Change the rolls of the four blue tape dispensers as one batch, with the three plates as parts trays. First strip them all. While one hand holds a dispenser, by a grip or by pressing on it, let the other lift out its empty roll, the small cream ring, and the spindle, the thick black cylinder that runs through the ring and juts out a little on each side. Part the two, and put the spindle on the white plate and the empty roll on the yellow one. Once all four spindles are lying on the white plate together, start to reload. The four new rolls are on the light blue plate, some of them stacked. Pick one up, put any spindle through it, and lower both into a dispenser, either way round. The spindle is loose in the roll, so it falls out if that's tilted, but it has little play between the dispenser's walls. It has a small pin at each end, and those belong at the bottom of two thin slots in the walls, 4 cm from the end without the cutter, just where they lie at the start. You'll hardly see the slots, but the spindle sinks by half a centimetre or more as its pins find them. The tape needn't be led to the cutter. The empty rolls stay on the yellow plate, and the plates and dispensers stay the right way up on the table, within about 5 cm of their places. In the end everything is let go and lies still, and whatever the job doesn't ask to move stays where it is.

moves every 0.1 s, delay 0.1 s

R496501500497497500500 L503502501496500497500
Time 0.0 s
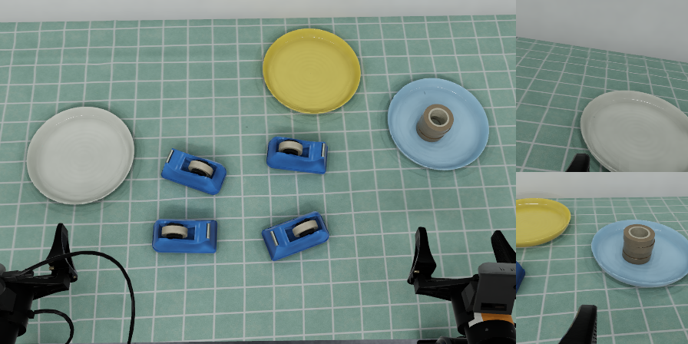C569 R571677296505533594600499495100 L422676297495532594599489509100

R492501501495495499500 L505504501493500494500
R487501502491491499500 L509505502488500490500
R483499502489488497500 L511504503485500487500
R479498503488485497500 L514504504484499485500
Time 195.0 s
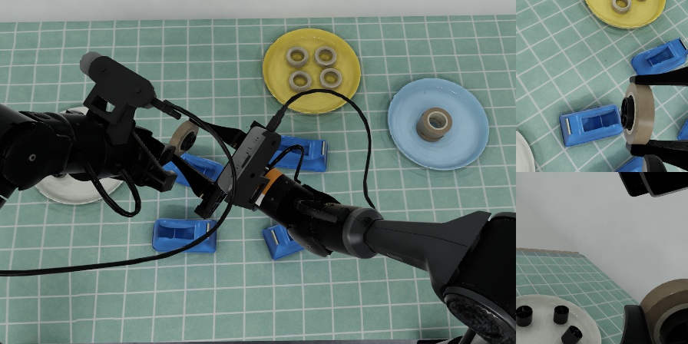C569 R475662325418499558555468577050 L470647316538583541580493441030

R497502503 L499504505503504507500
R498502502 L502505506501501503500
R498501502 L504506507
R498501502 L505507508
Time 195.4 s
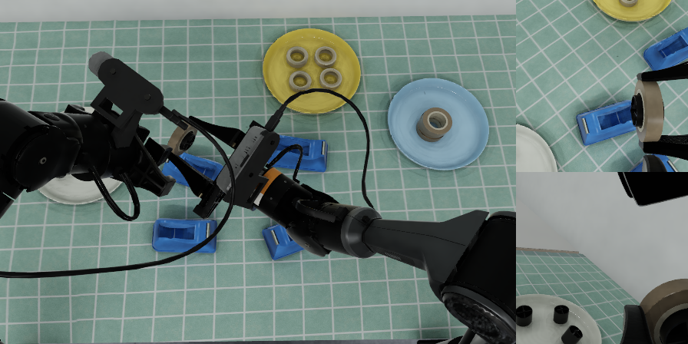C569 R474662325418500558555468577050 L470648316534584542579499438030

R499501501 L506507508501499500500
R499500501 L504506506
L503505504
L502503503
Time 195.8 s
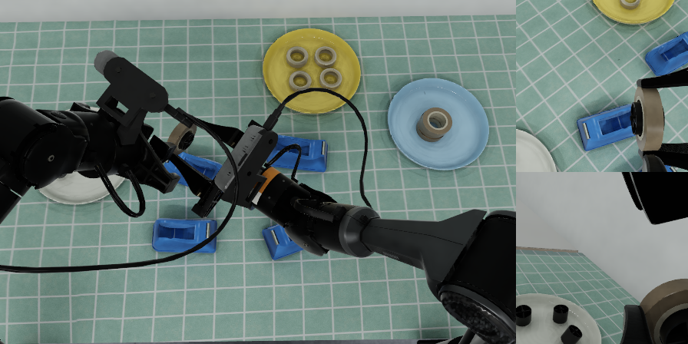C569 R474662326419500558555468577050 L471649318534584543579499438030

L502503503
L502503503
L502503503
L502502502
hold
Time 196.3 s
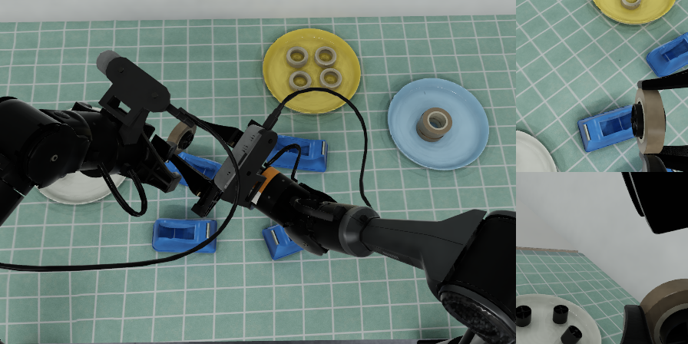C569 R474662326419500558555468577050 L471650318534584543579500438030

hold
hold
hold
L502506506500499500500
L503511511500498500500
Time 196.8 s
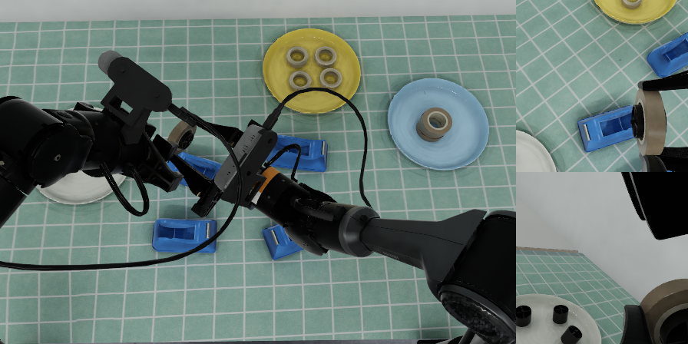C569 R474662326419500558555468577050 L471650319534584543579499439030

L503512511
L502512509
L502510508500498500500
L502509508
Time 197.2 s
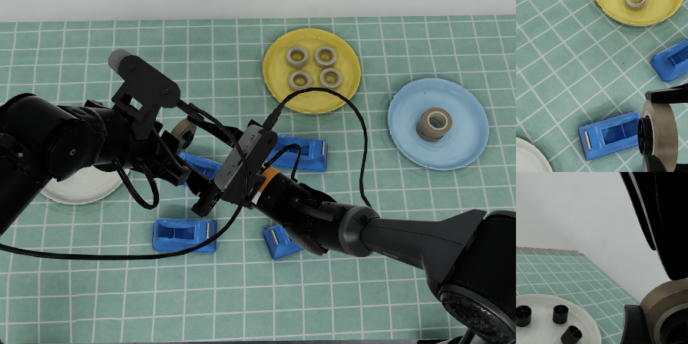C569 R474662326419500558555468577050 L473654322533584543580499440030

L502509507
L501506504
L501506504
L501506504500498500500
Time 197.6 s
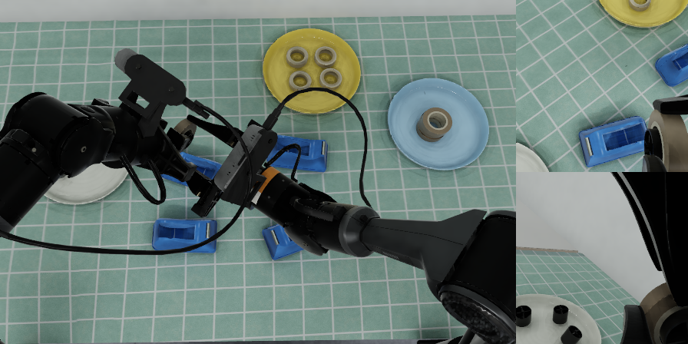C569 R474662326419500558555468577050 L474656324533584544580499441030

L501508504
L501507503
L501504501
hold
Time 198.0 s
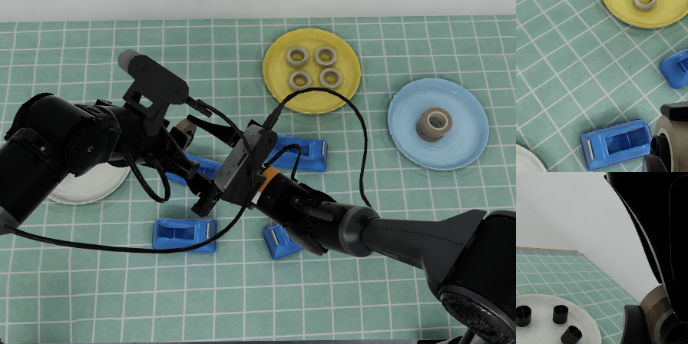C569 R474662326419500558555468577050 L474658325532584544581499442030

L500500500500500500486
L499501500499500500486
L499501500499500500493
hold
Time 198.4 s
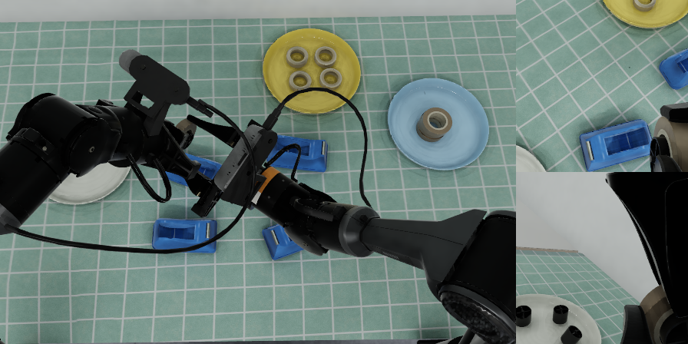C569 R474662326419500558555468577050 L474659325532584544581499442017

hold
hold
L500500499500500500489
L500499499500500500489
L500500499500500500495
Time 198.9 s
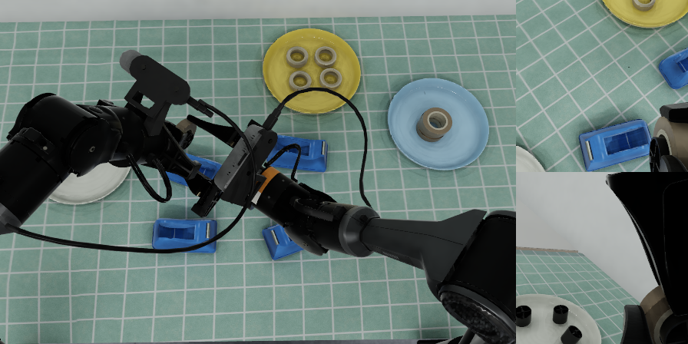C569 R474662326419500558555468577050 L474659325532584544581499442012

L499500500500500500495
L500500500500500500495
L500500499
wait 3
R500500500500500500523
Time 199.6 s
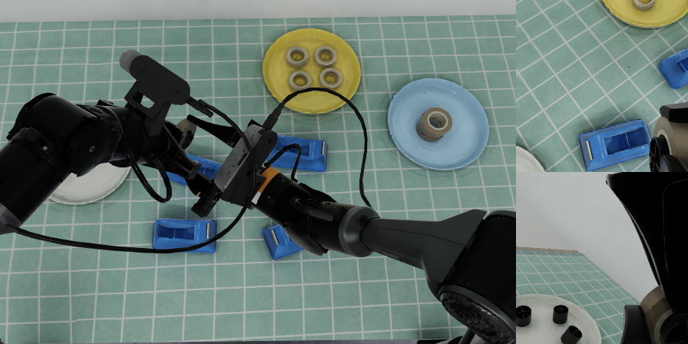C569 R474662326419500558555468577050 L474659325532584544581499442012

R500500500501500500523
R507501496501500500512
R513500492
R522502487500500498500
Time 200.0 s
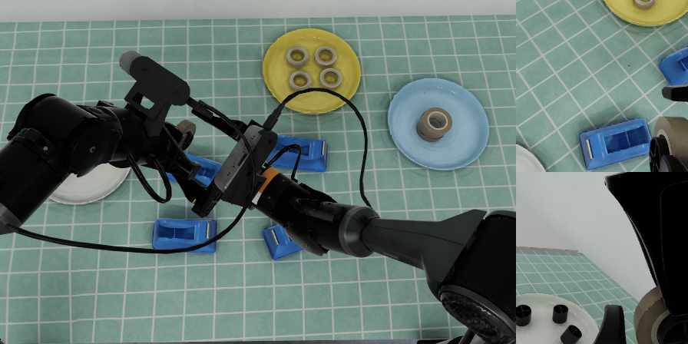C569 R475663325419500558555468577071 L474659325532584544581499442012

R528501485500501496500
R536504491499503491500 L504501499500502500490
R542508498498506486500 L508503497500503500490
R538510502497506485500 L509504496499504500490
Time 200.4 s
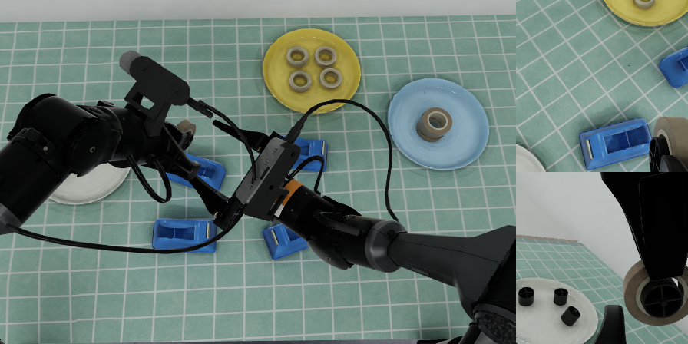C569 R485663321420506560555465576071 L475659324532584544581499442011

R539513504496506484500 L515507494499506501490
R542514507495507484500 L520510493499507501490
R539514507496507485500 L520510493499507501490
R539515507496507485500 L521509493499507501490
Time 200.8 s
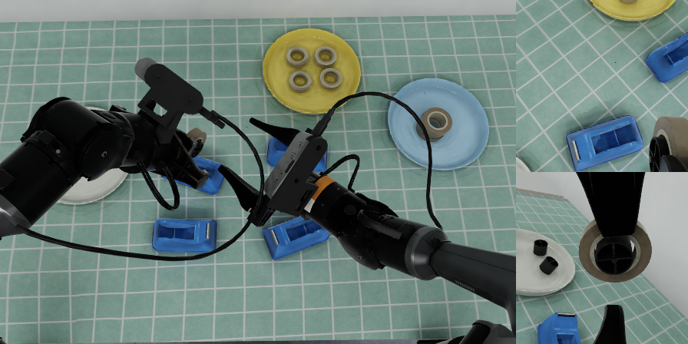C569 R498666324429523566554458573071 L480662321534585539577499436011

R541515508495508484500 L522510493499508501490
R538514508495507486500 L521508494500507500490
R539515508494508485500 L523507495500508500490
R541515510493508485500 L525507494500508500490
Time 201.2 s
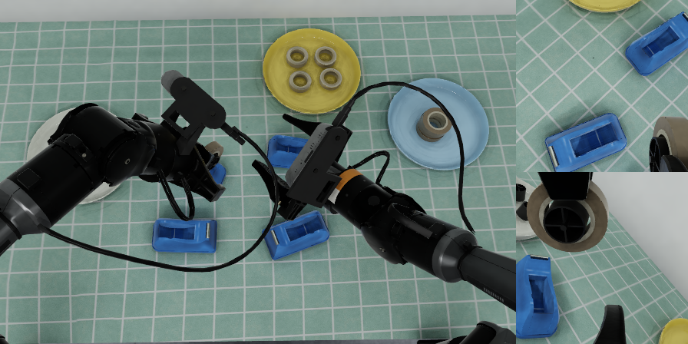C569 R509669327438535570553454571071 L484665319535587535572499431011

R536513508494507486500 L523506495500507500490
R537512510492508487500 L524506495500507500490
R539510512492508486500 L526506494500508500490
R535508511493507489500 L523505495501507499490
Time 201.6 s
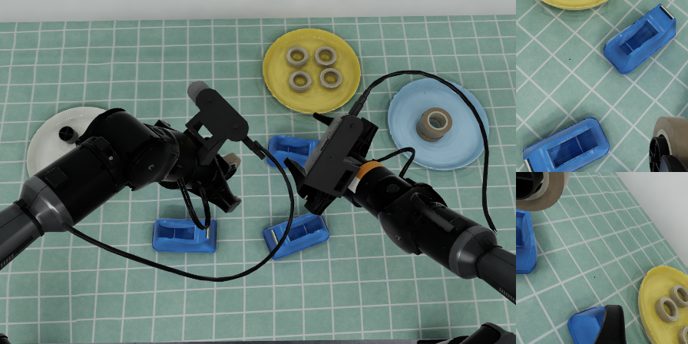C569 R521674330451551571552452571071 L491668316536588531566499425011

R536509511492507488500 L524505494501508499490
R538510512490507487500 L526506494500508499490
R533508510491506489500 L523505495500507500490
R534511510489506489500 L524506494500508500490
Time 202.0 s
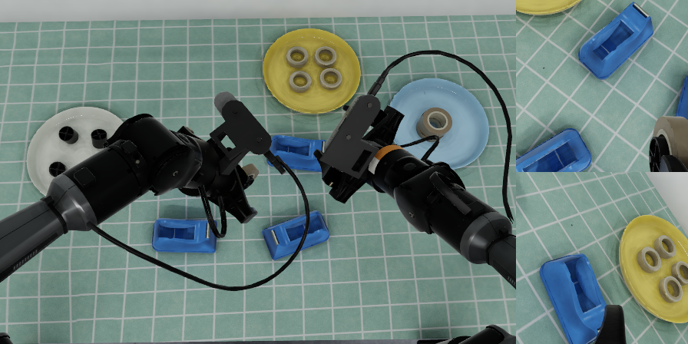C569 R532676334464563569551451571071 L497671314537589527560499420011

R537515511487508489500 L526507493500509500490
R532513509488507491500 L523506494500507500490
R534513509487507491500 L524507493500507500490
R538514511485507490500 L525507492500508500490
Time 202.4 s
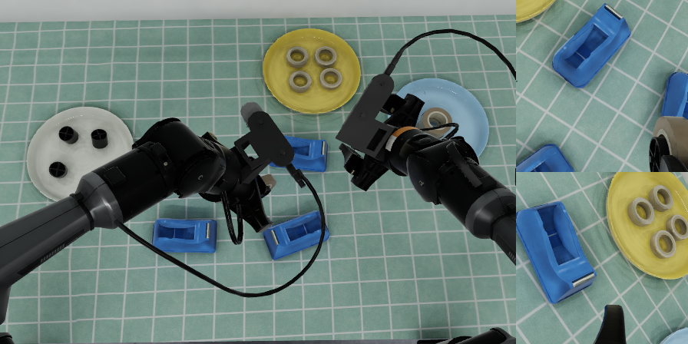C569 R542679338476574563552455573071 L503675311538590523553499415011

R532512509487506491500 L522506493500507499490
R534513508486506492500 L523507493500508500490
R537514509484506492500 L525509492500508500490
R533512508486505493500 L522507493500507500490
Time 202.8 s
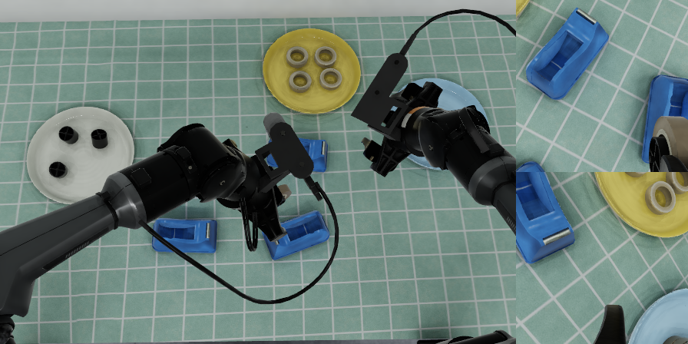C569 R554683343488586550553463576071 L509678309538591518545499411012

R534513507484504494500 L522509493500508500490
R537514508482505494500 L524510493500508500490
R532513507485504495500 L521508493500507499490
R532514506484504496500 L519511493500507499490
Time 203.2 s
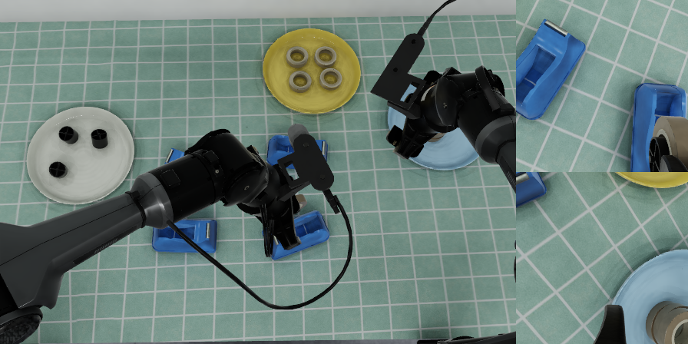C569 R563686346495593537555472579071 L514682307538591515539499408012

R532514506484504497500 L518512495500507499490
R532513506484504497500 L518512496501507500490
R523509502489503498500 L514508497501505499490
R519509501490502499500 L511505498501503499490
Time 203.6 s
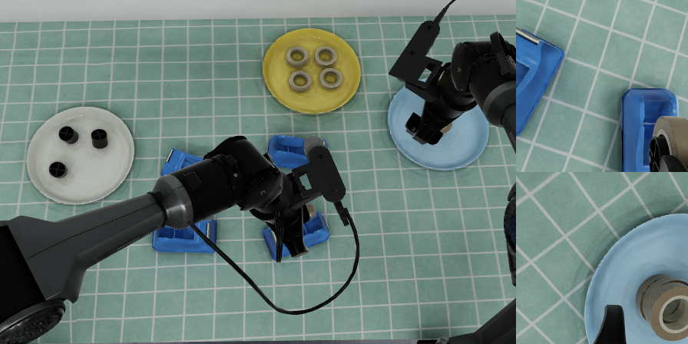C569 R571690350498597523557482580071 L517687305537592512532499405012

R517509501491501499500 L509505499
R516509501491501499500 L508505500500500498490
R514508499492501499500 L507505500
R513507499493501499500 L506505499
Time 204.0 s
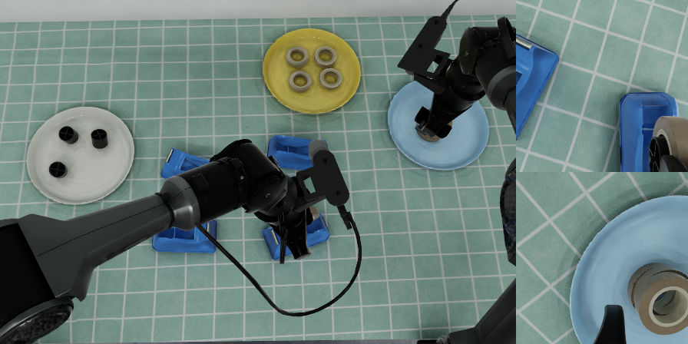C569 R575692351499599516557487581071 L519688305538592512532499405012

R512506499494502499500 L505505499
R512506499494502500500 L504506498
R512506498494501500500 L504507498
R511506498494501499500 L504507498
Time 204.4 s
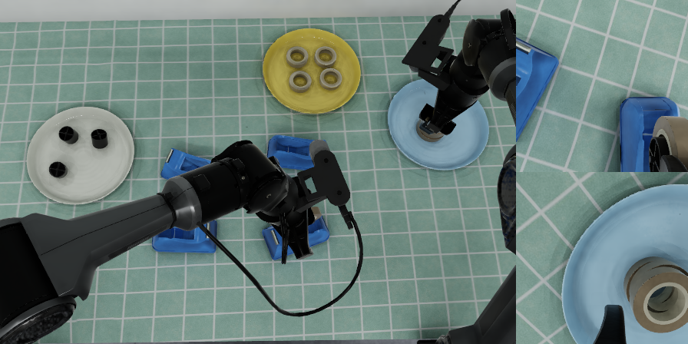C569 R578694353499599511558491581071 L519689306538592512532499405012

R508504497496501499500 L503505498
R506502497497501499500 L503504497
R505501496 L503503497
R505501496 L503502498
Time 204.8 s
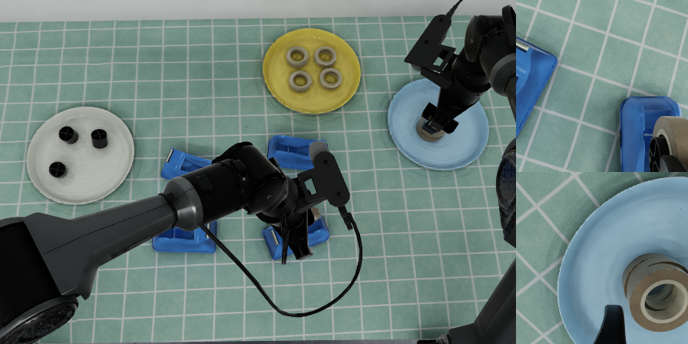C569 R578694353499600509558493581071 L519690305538592512532499405012

R505501496 L503502498
R505501496 L503502498
R505501497 L502502498
R503501498
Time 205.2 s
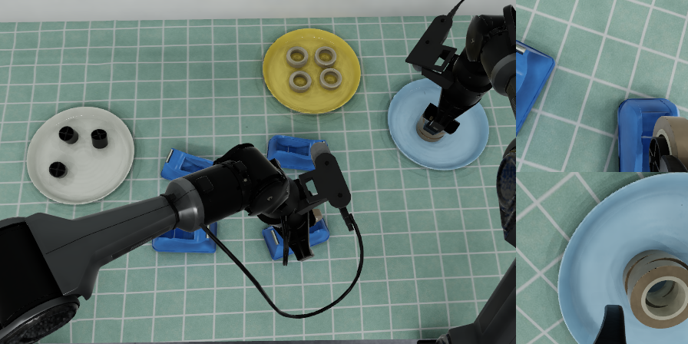C569 R580695352500600508559494581071 L520690305539591512532499405012

R502501499
hold
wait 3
L500503501500498500490
L501506502
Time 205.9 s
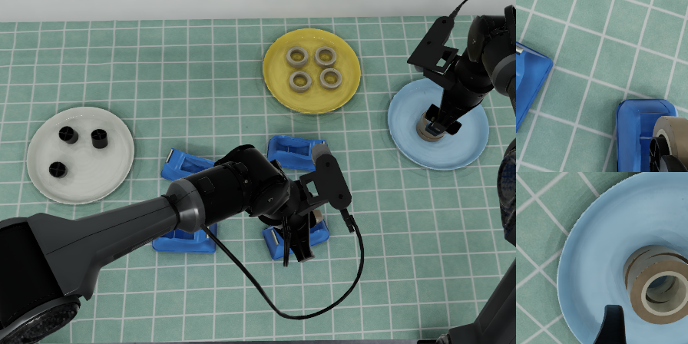C569 R580695352500600507559494581071 L520691305539591512532499405012

L501509502501498500490
L501507502
L500506501500498500490
L500506501500498501490
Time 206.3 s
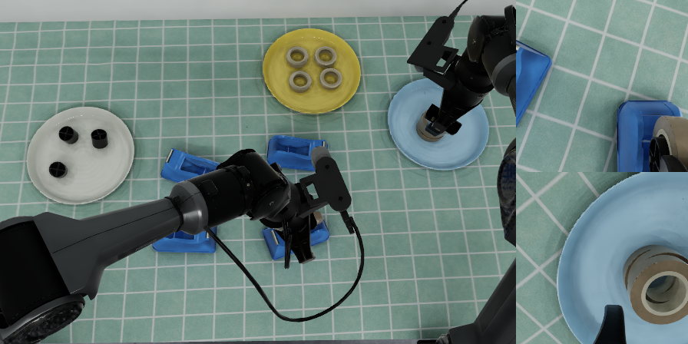C569 R580695352500600507559494581071 L520693305539591512533499406012

L500507501501497501490
L500505501
L499503502
L499501502
